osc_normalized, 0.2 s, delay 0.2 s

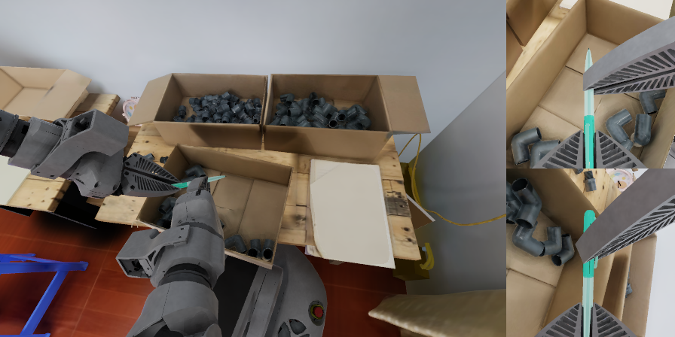R 282 104 157, 68 45 -58, 48 32 82, 7. L 253 164 159, 28 -42 -87, -83 -56 0, 8. Base. Camera 148 -101 571, 43 25 -87, 38 -92 -8

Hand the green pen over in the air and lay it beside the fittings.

[-0.037, 0.001, 0.027, 0.007, 0.000, 0.015, 0.46, 0.000, 0.000, 0.000, 0.000, 0.000, 0.000, 0.96, 0.000, 0.000, 0.000]
